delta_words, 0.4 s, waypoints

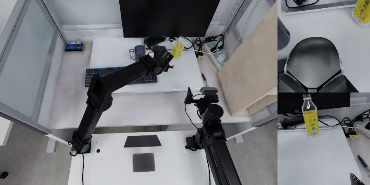R 308 710 398, -8 14 99, 99 12 6, 87. L 106 711 558, 10 71 70, 99 0 -14, 61. Camera 816, 0 88 47, 100 0 0

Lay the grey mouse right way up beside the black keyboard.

R right 0 L right 40 down 40 near 10 tipnear 1 tipleft 1 close 13
